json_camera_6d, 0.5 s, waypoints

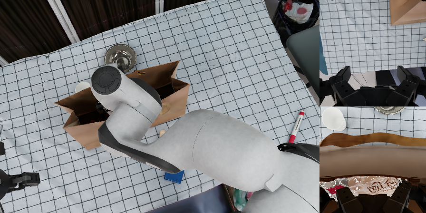R -130 -4 971, -3 17 99, 94 -33 9, 73. L -348 194 708, 1 28 96, 97 -24 6, 85. Camera 1096, 0 -28 -96
{"right": {"position": [-0.130, -0.004, 0.971], "rotation": [-0.338, -0.930, 0.147, 0.941, -0.328, 0.086], "gripper": 0.073}, "left": {"position": [-0.348, 0.194, 0.708], "rotation": [-0.247, -0.930, 0.271, 0.969, -0.240, 0.061], "gripper": 0.085}}

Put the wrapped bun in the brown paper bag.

{"right": {"position": [-0.131, -0.003, 0.982], "rotation": [-0.336, -0.933, 0.132, 0.941, -0.326, 0.092], "gripper": 0.085}, "left": {"position": [-0.348, 0.194, 0.708], "rotation": [-0.247, -0.931, 0.271, 0.969, -0.239, 0.061], "gripper": 0.085}}
